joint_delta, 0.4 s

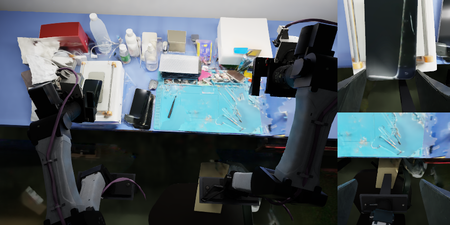R joints -11 86 111 -88 -6 -9, 273 -282 304, 46 2 -89, -1 -100 -2, 87. L joints 25 56 52 -46 19 20, 243 303 174, 69 -4 -73, -5 -100 1, 66. Camera -26 -1 872, 36 1 -93, 4 -100 0

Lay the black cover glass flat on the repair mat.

L480493501501485481489
